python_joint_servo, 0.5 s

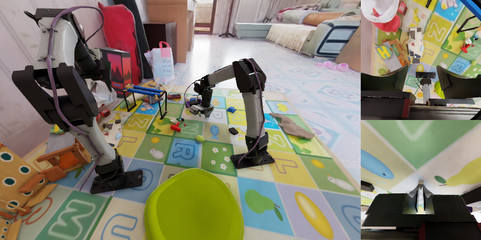R joints 21 118 85 -61 -4 -98, 354 -202 19, -9 4 -100, 88 48 -5, 9. L joints 11 85 110 -88 4 9, 270 356 300, 45 2 -89, 3 -100 -1, 87. Camera -300 100 550, 76 -14 -63, -17 -98 0
right.servo_j([0.360, 2.058, 1.480, -1.061, -0.071, -1.713])
right.gripper.move(0.009)
left.servo_j([0.199, 1.488, 1.919, -1.537, 0.073, 0.153])
left.gripper.move(0.087)

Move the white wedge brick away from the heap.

right.servo_j([0.351, 2.047, 1.468, -1.012, -0.052, -1.732])
right.gripper.move(0.025)
